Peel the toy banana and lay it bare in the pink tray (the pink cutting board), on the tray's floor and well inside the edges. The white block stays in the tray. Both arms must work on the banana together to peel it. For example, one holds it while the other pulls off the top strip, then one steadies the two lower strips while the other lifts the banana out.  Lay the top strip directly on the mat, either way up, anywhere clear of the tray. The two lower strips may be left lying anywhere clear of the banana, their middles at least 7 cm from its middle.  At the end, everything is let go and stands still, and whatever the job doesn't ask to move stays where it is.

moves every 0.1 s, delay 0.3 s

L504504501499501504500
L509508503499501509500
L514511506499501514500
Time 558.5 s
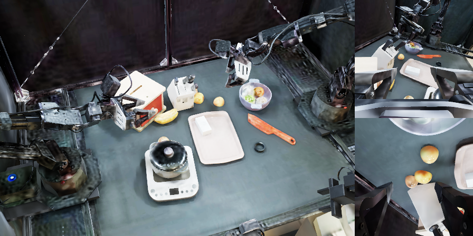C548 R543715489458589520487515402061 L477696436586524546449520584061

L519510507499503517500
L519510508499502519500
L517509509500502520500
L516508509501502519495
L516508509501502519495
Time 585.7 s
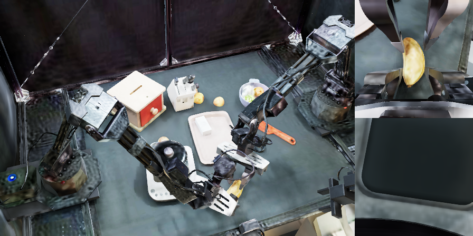C548 R542729388494594467424517563030 L538740383559572537432520571036

L503502501
L502501501
L502501501
L503501501
L502501501
L502501501
L502501501
L502501501
L503501501
L502501501
L502502502
L502501502
R500506499497503499500 L502501501
R499510498495505499500 L501501501
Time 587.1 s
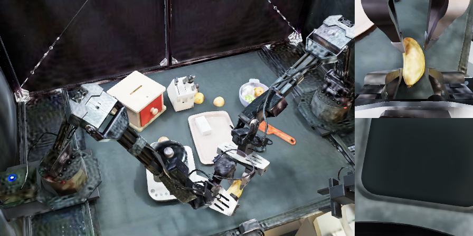C548 R542730388494594467424517563030 L538740383559572537432520570036

R499513498495504499500 L501501501
R498512500497503499500 L502501501
R499511501 L502501501
R500511502 L502501501
R501512501 L501502501
R503511500 L501502501
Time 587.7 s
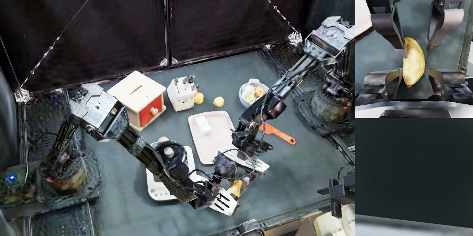C548 R542733386493592462428522565030 L538740383559572537432520570035

R503511500 L501502501
R502507501 L501502502
R502506501
R502506501 L501502501
R502506501
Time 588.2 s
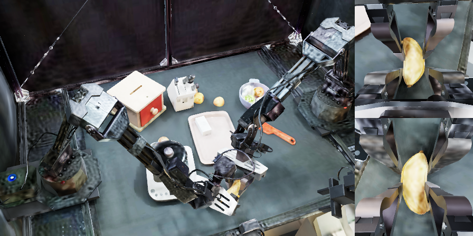C548 R541735386493592462428522566030 L538740383559572537432520570035

R502506501
R502506501
R502505501 L501501502
R502505501
R502505501
R502505501
R502504501
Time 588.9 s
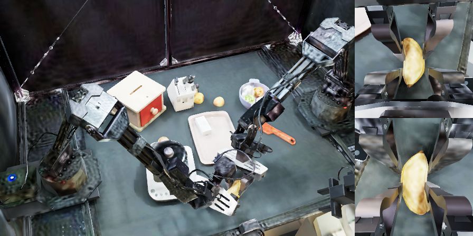C548 R542736386493592461428522566030 L538740383559572537432520570035

R502504501
R502504501
R501504501
R501504501
R501504501
R502504501
R502504501500500499495
R501504501500500499495
R501504501500500499495
R501504501501500499506
R501504501
R501501501
R501499502
R500497502
R500495502
R499491503
R498489503
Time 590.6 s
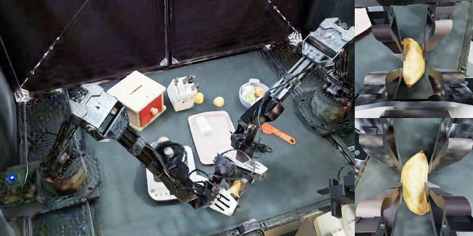C548 R542736386493592461428523566029 L538740383559572537432520571035

R497484502
R496478502 L498502498
R496472503 L498501498
R496467504498501502500 L498501496
R497465506498500503500 L497501495
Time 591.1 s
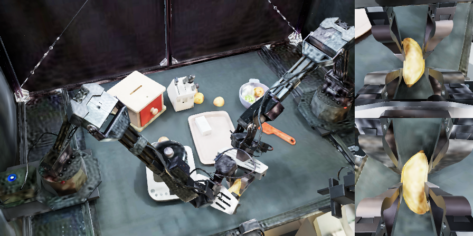C548 R542735388495593463428523566029 L539740384559571537432520570035

R496466509498501503500 L497501495
R496474507498501502500 L498501495
R496483505 L498501495
R496488502 L497501495
R496489502 L498501495
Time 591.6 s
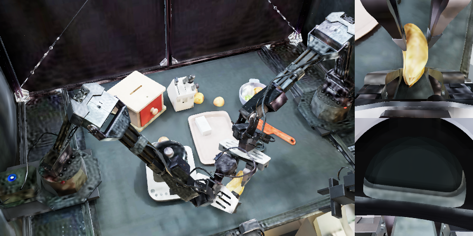C548 R543727390496593463428523565028 L539740385559571537432520570035

R496489502 L498501495
R496489502 L498501495
R496489502 L498501495
R496489502 L498501495
R496489502 L498501495
R497492501 L498501495
R498495500 L498501495
R499497499 L498501495
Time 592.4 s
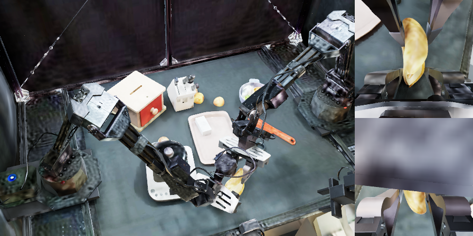C548 R543725391495593462428523565028 L539740385559571537431520570035

R499497499 L498501496
R499497499 L498501497
R499497499 L499501497
R499498500 L499500498
R499498499 L499500498
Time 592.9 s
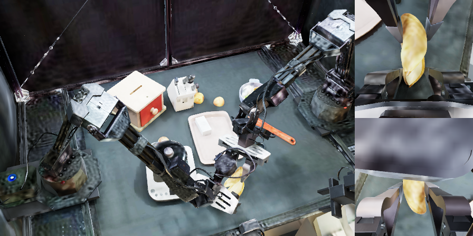C548 R542724391494592462428523565028 L539740384559571538431520570035

L499500498
L499500498
L499500498
L499500498
L499500498
L499501498
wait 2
R510498503501499502500 L499501499500500500506
R521497506502497503500
R533505504505493504500 L500500499501500500519
R542513498507491504500 L500500500501500500519
R540516495507491504500 L499501501500500500513
R538521492506490504500 L500502506
R536526492507490505500 L499502507
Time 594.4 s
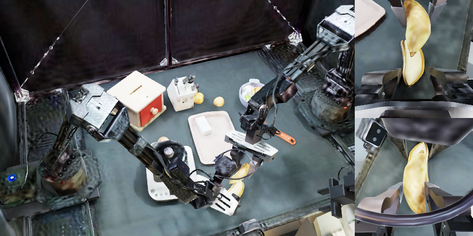C548 R548723392491593464425518563028 L539739383560571537432520571046

R534526492507490505500 L499502507
R532529491507490505500 L499495508502498502500
R530534491506490505500 L500487509504497504500
R521529495505493503500 L501487508503497503500
R514527499504495501500 L504476509504496502500
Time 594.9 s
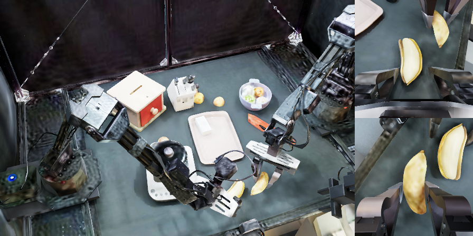C548 R562730388488595470416506554028 L539739382560571536433520572053

R509526503504497500500 L507466508506497503500
R508521504504498500500 L508463508506497502500
R508516504504498499500 L508465507505497501500
R508513504503498499514 L508474506503498499495
R507512504503498498514 L508480506501498497495
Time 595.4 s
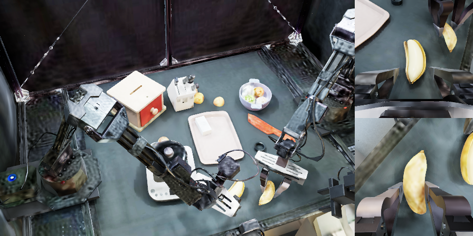C548 R567737385484595472412499548028 L537736383551574543430508571053

R507512504503498498509 L508483506500499496492
R507512504503498498500 L508484506500499496494
R506511503503498498500 L507485506500499496500
R507511504503499498500 L507485506500499496500
R506511504503499498500 L508484506500499496500
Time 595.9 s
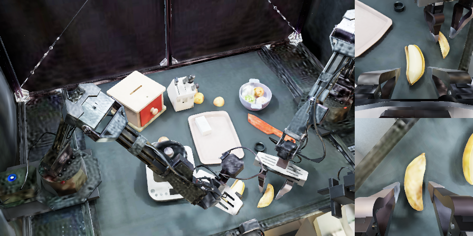C548 R568737385483595472412499548041 L537732383549574546429503570046

R506510503502498499500 L508485506501499497500
R503500503502500498500 L507485507501499497495
R499489503501503497500 L508485506500499496495
R487480504500506497500 L507486506500499496492
R474476503499509498500 L507486506500499497492
R473481504499509498500 L507486506500499497492
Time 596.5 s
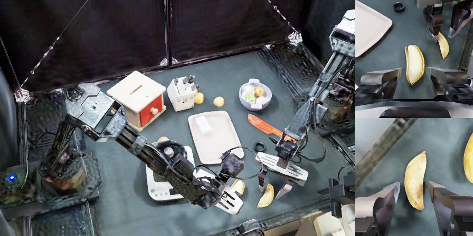C548 R568737385485595474412499548041 L537732383549574546429503570041

R469487505498510497495 L507486506500499497493
R468491504498510497495 L508485507501499496500
R467496505498510497492 L508485507501499496500
R478502504500506498492 L508485507501499496500
R483507502500504498493 L507486506500499497500
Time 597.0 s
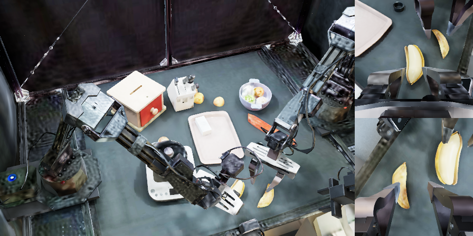C548 R558727386484595473419503559039 L537732383549575546429504570028

R485511501500503498500 L507486506500499497500
R485512502500504498500 L507486506500499496500
R486511502501503498500 L508485507501499496500
R489510501501502498500 L507485507501499497500
R491510502501502498500 L507486506500499497500
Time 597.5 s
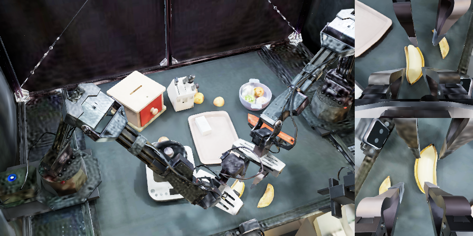C548 R548726387483594472425506566029 L537732383549574546429504570028

R493511501500502498500 L507486506500499496500
R494513501 L508486506500499496500
R495515501501502499500 L507486506500499497500
R496512501 L507486507500499497500
R498509501 L507486506500499496500
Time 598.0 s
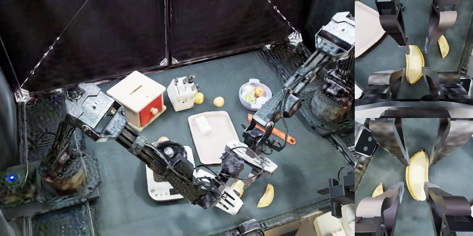C548 R544728387483595472428508569029 L537732383549574546429503570028

R499507501 L507485507501499496500
R500508501 L507485507501499496500
R499507501 L507486507500499497500
R499507501 L507486506500499497500
R499505501 L507486507500498497500
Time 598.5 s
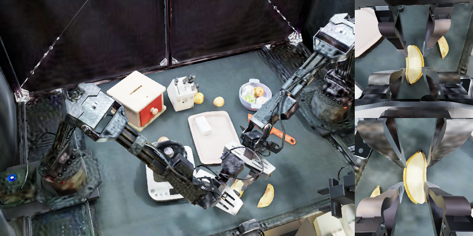C548 R543729387483595472429508570029 L537732383549574546429503571028

R499504501 L507485507501499496500
R499504501 L507486507501499496500
R500504501 L507486506500499496500
R500504501 L507486506500499497500
R500503501 L507486506500499497500
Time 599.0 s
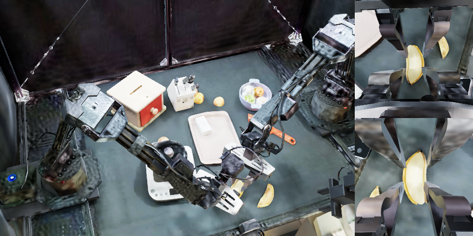C548 R543730387483595472429508570029 L537732383549574546429503570028

R500503501 L506486507500499497500
R500503501 L506486507501499497500
R500503501 L507486507501499497500
R500503501 L507486507501499497500
R500502501 L507486506500499497500
